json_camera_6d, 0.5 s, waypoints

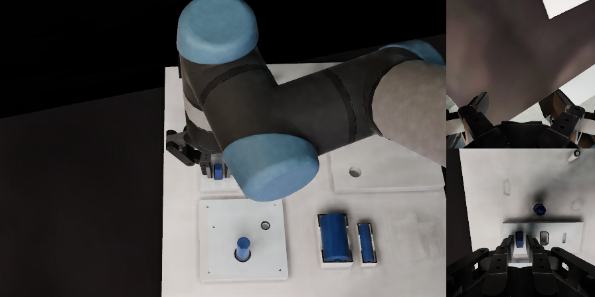R -6 23 840, 0 47 88, 100 -2 1, 19. L -244 171 454, 2 47 88, 92 34 -20, 85. Camera 789, 0 -47 -88
{"right": {"position": [-0.006, 0.023, 0.840], "rotation": [-0.028, -0.880, 0.475, 1.000, -0.024, 0.014], "gripper": 0.019}, "left": {"position": [-0.244, 0.171, 0.454], "rotation": [0.390, -0.816, 0.427, 0.921, 0.335, -0.200], "gripper": 0.085}}

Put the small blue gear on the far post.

{"right": {"position": [-0.004, 0.006, 0.813], "rotation": [-0.032, -0.882, 0.470, 0.999, -0.026, 0.018], "gripper": 0.018}, "left": {"position": [-0.244, 0.171, 0.454], "rotation": [0.390, -0.816, 0.428, 0.921, 0.335, -0.200], "gripper": 0.085}}
